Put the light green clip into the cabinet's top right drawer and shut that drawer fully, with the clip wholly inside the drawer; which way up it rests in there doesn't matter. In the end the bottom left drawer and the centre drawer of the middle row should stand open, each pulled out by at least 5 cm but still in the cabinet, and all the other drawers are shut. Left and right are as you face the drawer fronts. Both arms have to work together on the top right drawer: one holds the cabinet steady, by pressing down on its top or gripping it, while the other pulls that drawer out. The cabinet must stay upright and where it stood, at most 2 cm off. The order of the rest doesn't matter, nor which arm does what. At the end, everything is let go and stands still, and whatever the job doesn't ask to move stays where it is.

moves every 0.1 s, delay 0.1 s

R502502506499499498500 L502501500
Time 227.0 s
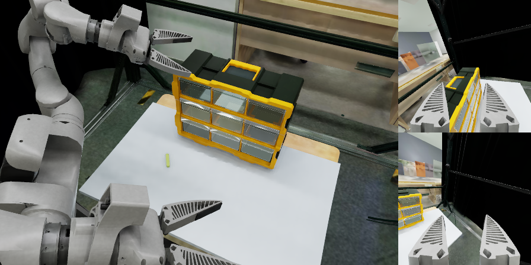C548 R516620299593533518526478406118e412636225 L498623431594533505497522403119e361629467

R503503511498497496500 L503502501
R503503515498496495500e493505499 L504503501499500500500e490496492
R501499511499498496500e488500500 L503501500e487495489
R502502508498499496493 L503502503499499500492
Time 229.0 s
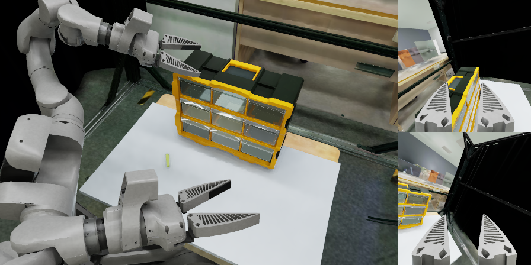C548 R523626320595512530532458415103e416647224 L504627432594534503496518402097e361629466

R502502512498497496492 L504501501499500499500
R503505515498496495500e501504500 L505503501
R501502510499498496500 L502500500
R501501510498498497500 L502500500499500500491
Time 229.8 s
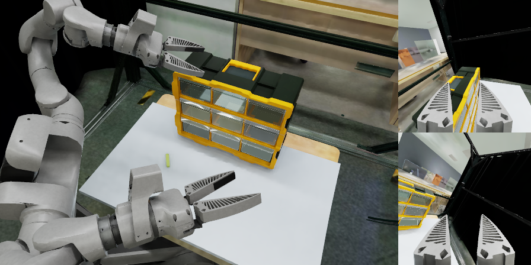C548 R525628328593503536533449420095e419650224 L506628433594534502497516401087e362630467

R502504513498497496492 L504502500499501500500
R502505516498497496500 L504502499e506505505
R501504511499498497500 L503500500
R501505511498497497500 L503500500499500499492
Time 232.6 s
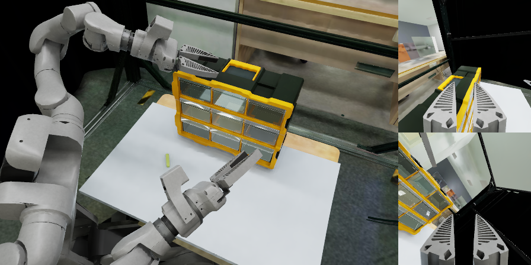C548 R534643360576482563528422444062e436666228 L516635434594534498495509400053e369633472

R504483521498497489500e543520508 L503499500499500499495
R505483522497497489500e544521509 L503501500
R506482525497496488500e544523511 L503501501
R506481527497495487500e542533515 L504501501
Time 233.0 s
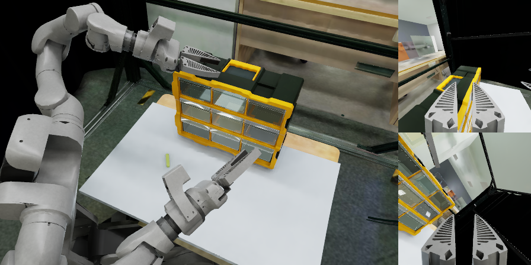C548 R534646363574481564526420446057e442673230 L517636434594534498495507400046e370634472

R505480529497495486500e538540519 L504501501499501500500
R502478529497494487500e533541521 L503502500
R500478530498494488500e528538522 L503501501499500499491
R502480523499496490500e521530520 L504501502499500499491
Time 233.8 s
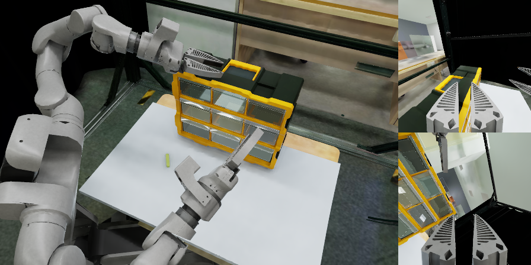C548 R538643376564473572515413454056e455691239 L520638435594534496494505400036e370634473

R503502514498496496500 L504500502499500500500
R502501511499497497500 L503500502
R502500511499498496500 L503501501500500500492
R502501513498497495500 L504503500500500500492
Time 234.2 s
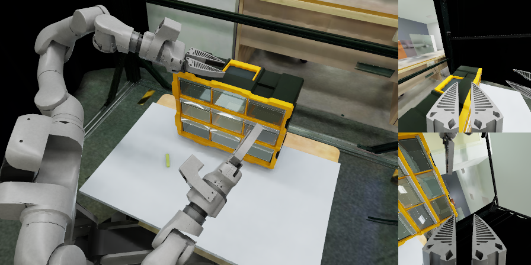C548 R539645381560472575512411457051e456696242 L521638435594533496494504400035e372635474

R503500514498496495500 L504503500499500500495
R501499510499498496500 L503502499
R501499510499498496495 L503502500
R502501512498497495495 L504502500
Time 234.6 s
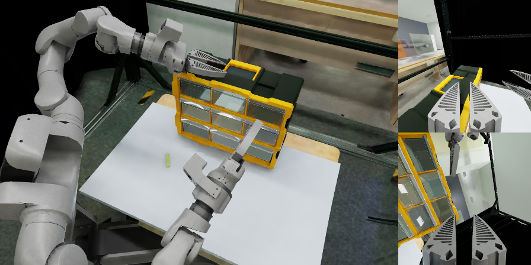C548 R540646385556471578509409459050e459698245 L522639436594534496494504400028e372635474

R503502514497496495500 L505503500499501500500
R502500510498498497500 L503502500
R502499510499498496500e505507509 L503500501499500499491
R502502512498497495500 L504500502499500499491
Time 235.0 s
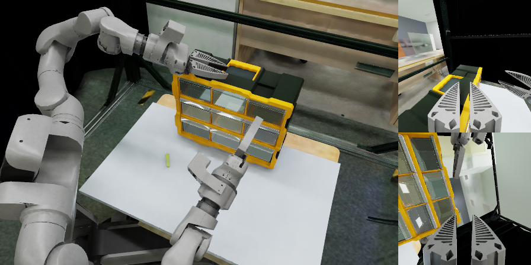C548 R541647390551470580505407462046e461699248 L523640436594534495493503400026e373635474

R503504514498496495500 L504501501
R501500509499498497500 L503500501
R501500509499498497500 L503500501
R501502512498497496500 L504501501
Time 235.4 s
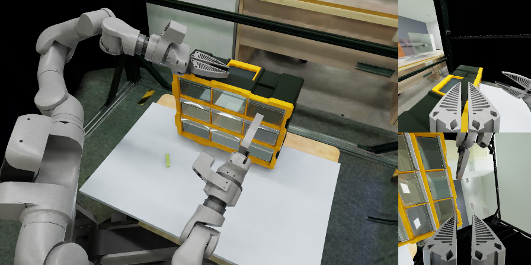C548 R542649394547470583502406465046e464701251 L525641436594533494493502400018e373635474

R502502513498497495500 L504502501499500500500
R501500511498497496500 L504501501
R501500509498498496494 L503501501499500500492
R501500509498498496494 L503501500499500500491
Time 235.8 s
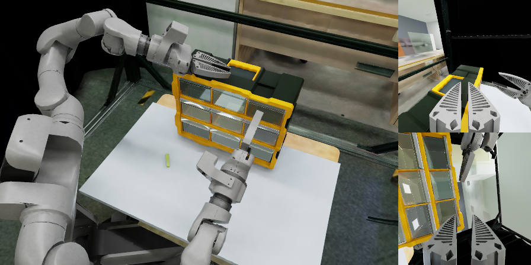C548 R544650398543470585498406467045e467702254 L526641436594533494493501400017e374635474

R501501509499498497500 L503501500499500500495
R501500508499498497500 L503501501
R500500507499498498500 L503501501
R500500507499498498500 L503500500
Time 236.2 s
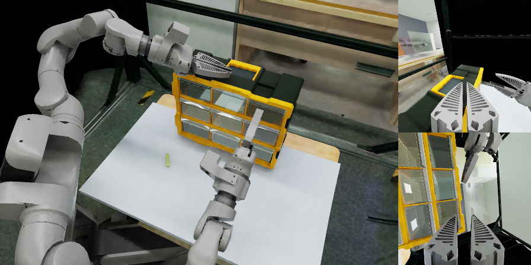C548 R544651401540470587495405469041e469702256 L526642436594534494493500400009e374635475

R499501506 L502500500
R500500505499499498500
R499501505
R500501505499499498500
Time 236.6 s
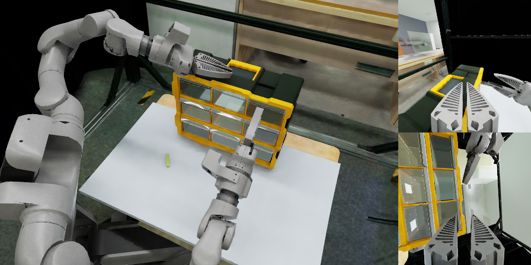C548 R545651402538470587494405470041e470702257 L527642436594534494493500400009e375635475

R499501505499498498500
R500500505499498498500
R500500505
R500500505499499498500
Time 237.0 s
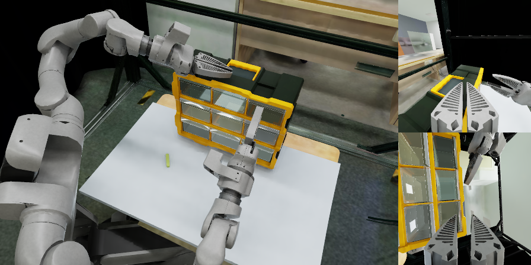C548 R545652404536470588492405471041e472702259 L527642436594533494493500400009e375635475

R499500505
R499500505499499498500
R499501505499498498500
R500501505
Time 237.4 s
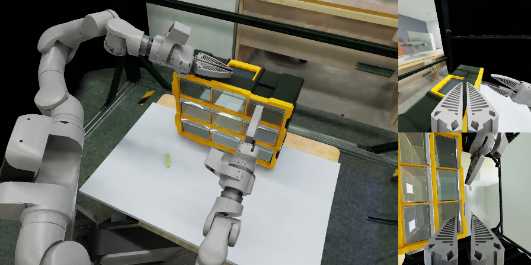C548 R546652406535471589491404472041e473702260 L527642436594533494493500400009e375635475

R499500504e501503505
R498499502
hold
hold
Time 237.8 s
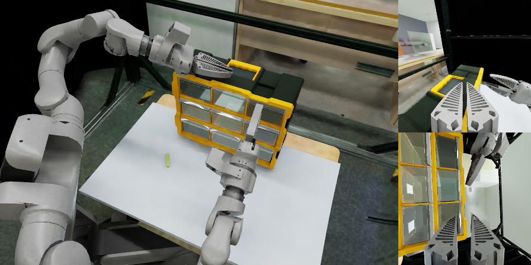C548 R546652407534470589490404472041e473702261 L527642436594533494493500400009e375635475

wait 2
R501500504500500499500 L500502500
R503500507 L500504500
R503500508 L500505499
R501498505 L499502499
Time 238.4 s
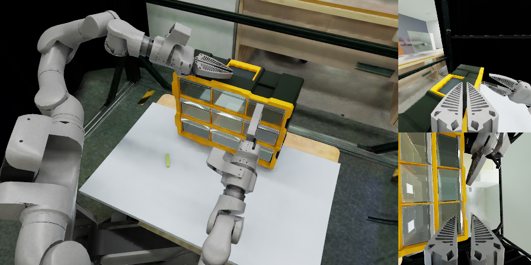C548 R546652408534470589490405472041e474703263 L527643437594534494493500400009e374635475

R501498505 L499501499
R501499506 L499502499499500499500
R502499507 L499503499
R502499506 L499502500
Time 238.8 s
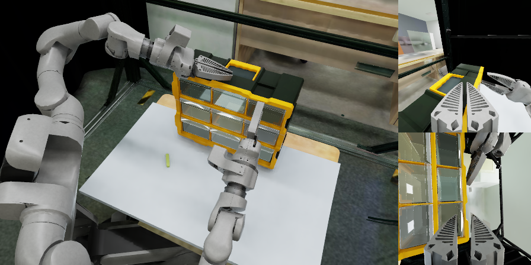C548 R547652410533470589490405472041e475703264 L527645436594533493493499400009e374635474

R502498504
R502498504 L499501499
R502499504
R503499504499500499500
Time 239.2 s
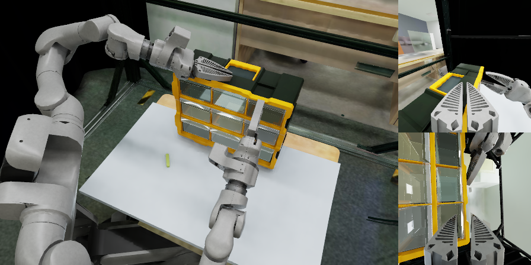C548 R547652412533470590490405472041e476704266 L527645436594533493493499400009e373636474

R503498504 L500500499
R502497504 L500501499
R500497504 L500502500
R500496503 L500502500
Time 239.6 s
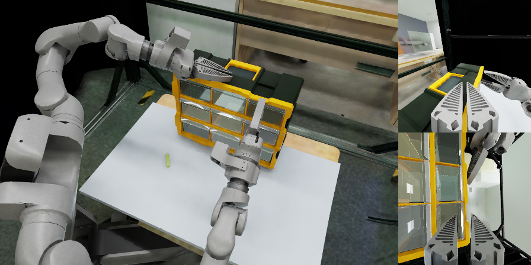C548 R549652413533471590489404473041e477703267 L527646436594533493493499400009e373636474

R499496502
R500496501 L499501499
R500495500 L499502500
R500493500 L500502500
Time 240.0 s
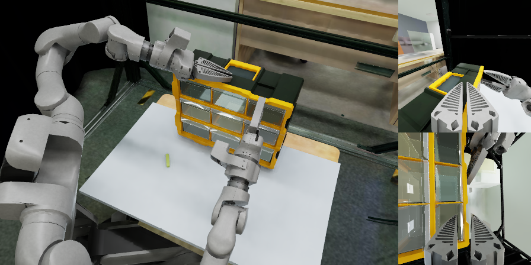C548 R548651413533471590489404473041e478703268 L527646436594533493493499400009e373636474

R500494500 Le502504502
R501495499
R501496500
R501496500 L499502500
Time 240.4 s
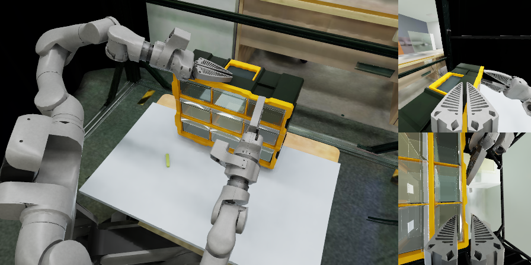C548 R548650413533471590489404473041e478703268 L527646436594532493493499400009e373637474

R501496499 L499502500
R501497499
R501497500
R501498500
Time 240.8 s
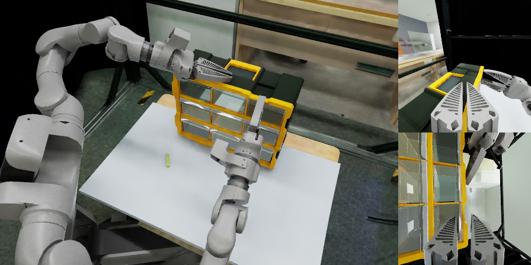C548 R548650413533471590489404473041e478703268 L527646436594532493493499400009e373637474

R500498499
R500498499
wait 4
L500503500
L500504500
L500504499
L500504499
L499504500
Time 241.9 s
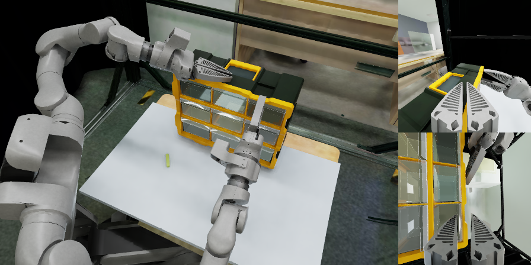C548 R549650413533471590489404473041e478703268 L527646436595532494494499400009e373637474

L499504500
L499504499
L500504499
L500504500
L500504500
L500504499
L500504499
L500504500
L500504500
L500504499
R499500497 L500504499
R497500495 L500504499
R496500493 L500504499
R496500492 L499504499
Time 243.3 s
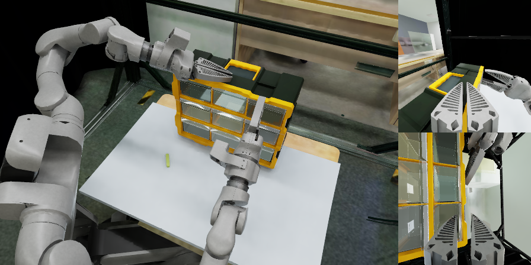C548 R548650412533471590489404473041e477702266 L527646436595532494494499400009e373637474

R496500492 L499504499
R497500493 L500504499
R498500495 L500504499
R499502498500500500492 L499504499
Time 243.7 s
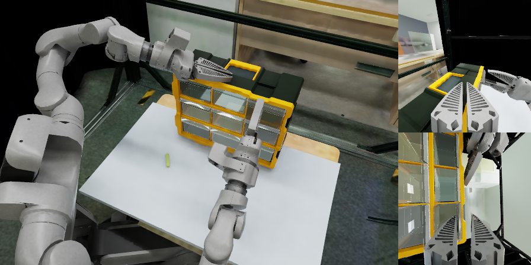C548 R547650410533471590489404473042e476702264 L527646436595532494494499400009e373637474

R500504501500500500492 L499504499
R501505502500500500494 L500504499
R500504502 L499504499
R500506502500500500494 L499505499
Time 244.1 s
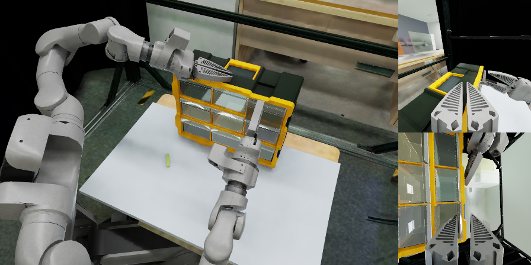C548 R547650410533471590489404473036e476702264 L527646437595532494494499400009e373637474

R500507502500500500494 L499505498
R500508503 L500504498
R500508503 L500504498
R500508503 L499505499
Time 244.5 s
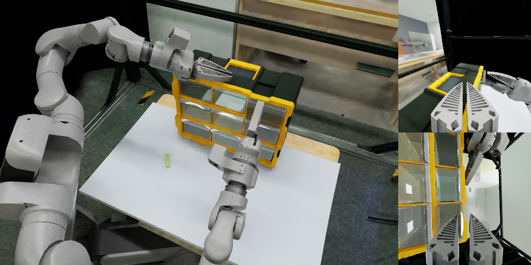C548 R547651410533470589489405472031e476703264 L527646436595532494494499400009e373637474

R500510503499500500494 L499504499
R500511503498500500494 L499504499
R500511503 L499504499
R500512504 L499504498
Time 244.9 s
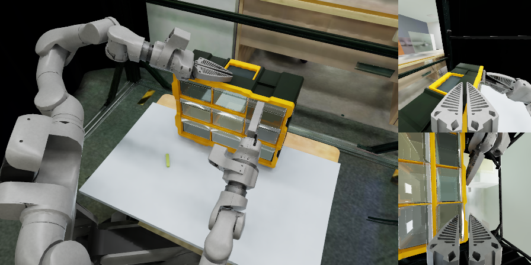C548 R547651410533469589488405472027e475703265 L527646436595532494494499400009e373637474

R500512504 L499504499
R499511503499499501473 L499504499
R499511503498499501473 L500504499
R499505502499500500489 L500504499
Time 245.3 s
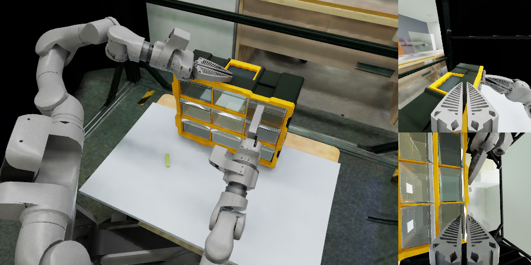C548 R548653411533470589489405472011e475704265 L527646436595532494494499400009e373637474

R498505502499500500489 L499504499
R498505502499500500489 L499504499
R499504502 L500504499
R499504502 L500504498
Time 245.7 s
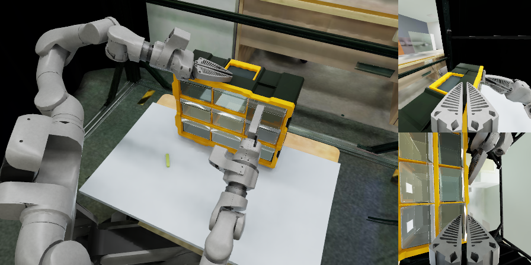C548 R548653411534470589488405472011e475704265 L527646436595532494494499400009e373637474

R499504501 L500504498
R499504501 L499504499
R499504501 L499504499
R499503501 L500504499
R499503501 L500504499
R499503501 L499504498
R499503501 L499504499
R499503501 L500504499
R499503501 L500504499
R499503501 L499504498
R499503501 L499504499
R496503496 L500504499
R494503491 L500504499
R493503488 L499504499
R493503488 L499504499
R492504487 L500504498
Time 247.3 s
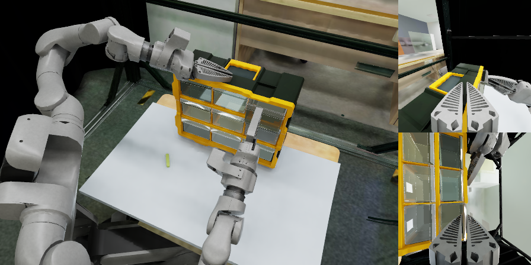C548 R546653407534470589488405472011e473703262 L527646436595532494494499400009e373637474

R492504487 L500504499
R492504487 L500504499
R493504488 L500504499
R493504488 L499504499
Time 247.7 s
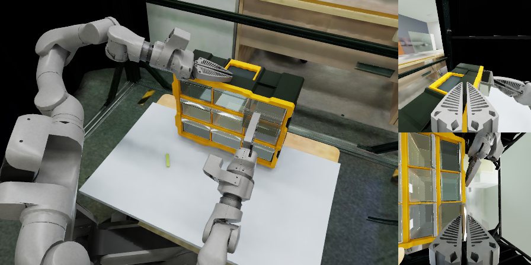C548 R543653402534470589488405472011e470702257 L527646436595532494494499400009e373637474

R493504488 L499504499
R492504488 L500504499
R493504488 L500504499
R495504493 L500504499
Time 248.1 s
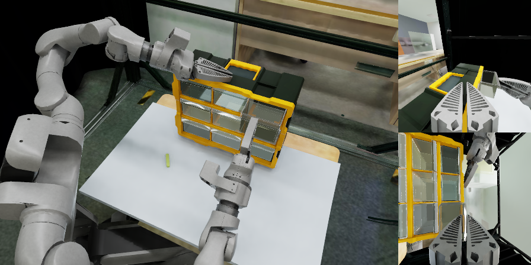C548 R541653397534470589488405472011e467700252 L527646436595532494494499400009e373637474

R497504498499499501515e496503499 L500504499
R498503500499499501515e497504501 L499504499
R498504501500499501513 L499504499
R502501499 L500504498
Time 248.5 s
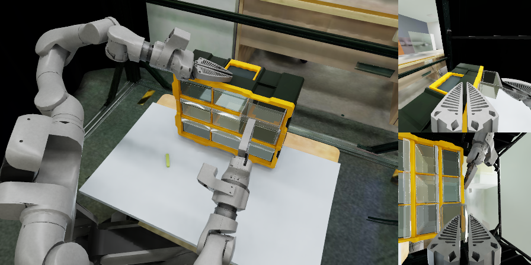C548 R539654396533471590489404473023e465700251 L527646436595532494494499400009e373637474

R503500499 L500504499
L500504499
L500504499
R498499496500500500508 L500501499500501501510
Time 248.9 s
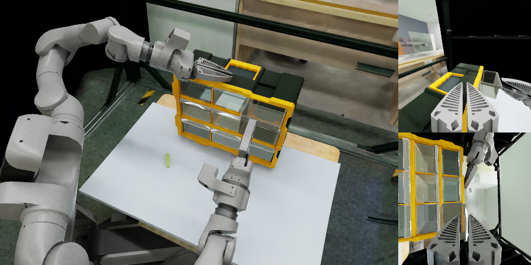C548 R540655396533470590489404473023e465700251 L527646436595532494494499400009e373637474

R496499492500500500508 L500498499500501501510
R495499490500500500505 L500496500500500501507
R496500491 L500494500
R497500494 L501494499
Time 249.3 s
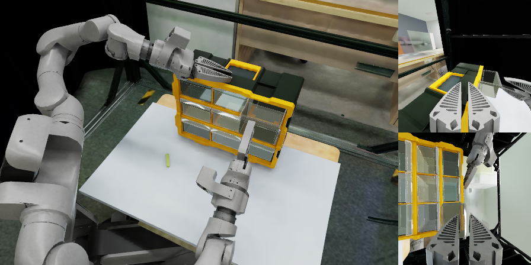C548 R539654393533471590488404473030e463699248 L527646436594533493493499400017e373637474

R497499494500500501507 L501494499500500499511
R496498494500500501507 L501494499500500499511
R496499494500500500505 L501493499500500500507
R498499494 L501494499
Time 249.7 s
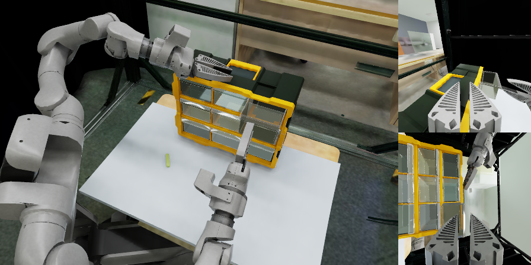C548 R538654391533471590488404473035e462697246 L527644437594533494494500400027e374636475

R498499494 L501495499
R497499495 L500495499
R497499496 L501495500
R497499496 L501495499
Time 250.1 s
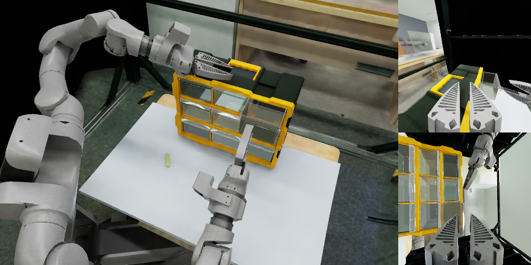C548 R537654389533471590488404474036e460695244 L527642437594534494493500400027e375636475

R498499497 L501496499
Re497505502 L501496499499501499510
Re498506503 L501495500499501499510
R500502501 L500493501500500499506
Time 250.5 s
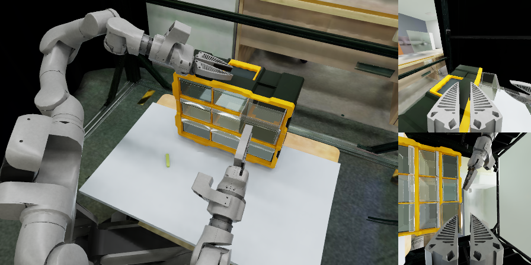C548 R536653388533471590488404473036e460695243 L527642436594534493493499400033e376636475

L501492501
L501493500
L501494499
L501494499
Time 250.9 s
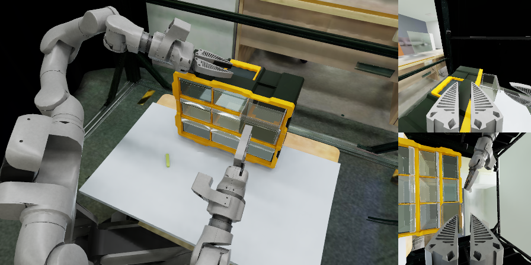C548 R536654388533471590489404473036e459696244 L527640437594533493493500400036e376636475

L501496499
L500497499
L500498499
L501498500
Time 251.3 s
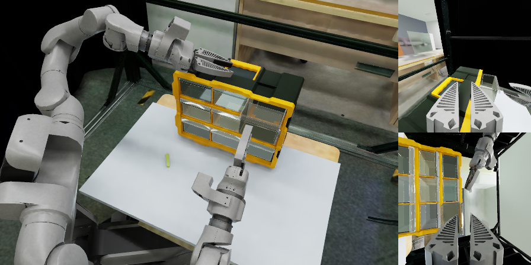C548 R536654388533471590489404473036e459696244 L527639436594533493493500400036e377635475

L501498500
L501498500
L501498499
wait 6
R495501503499498499500e502499500
R482503513496493496500e509494502
R465507523490486492500e519487503
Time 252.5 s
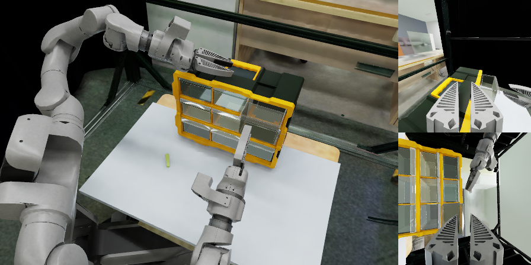C548 R534655390531472591488404474036e460695244 L527638436594533493493499400036e377635475

R453511526485481487500e527479504
R448520521482479484500e531472504
R450527511479479483500e530467504
R457532498478481483500e527465503
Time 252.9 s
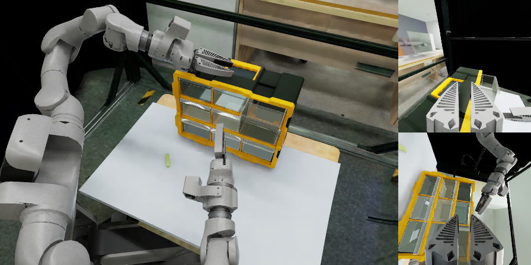C548 R516665399503491600479403492036e469688246 L527638436594533493493499400036e377635475

R468533488479484485500e522466502
R480528483483488488500e517471501
R491516487489493491500e510481501
R498504494495497496500e505491501
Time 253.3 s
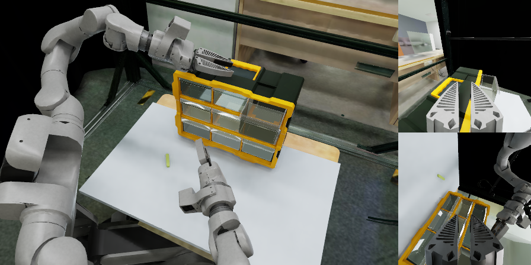C548 R503679395483519597462408511036e477678246 L527638436594533493493499400036e377635475

hold
hold
R499498500
R499498500
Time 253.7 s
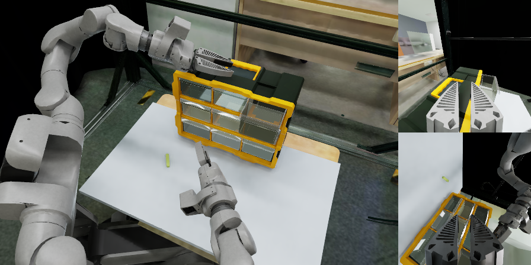C548 R503680394482522596460410514036e478676246 L527638436594533493493499400036e377635475

hold
hold
hold
R492502505499497497500e504499503
R473507517496491490500e517495515
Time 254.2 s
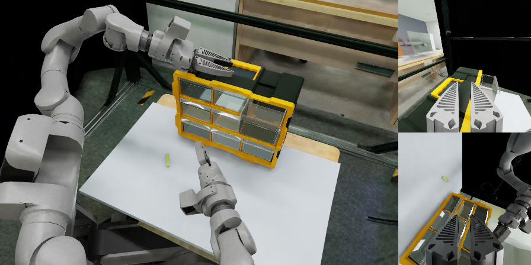C548 R503680394481523596460410513036e479675248 L527638436594533493493499400036e377635475

R449515529491482479500e533486531
R433524534486475469500e546473547
R432534531483471460500e550457559
R445542521482470453500e544443566
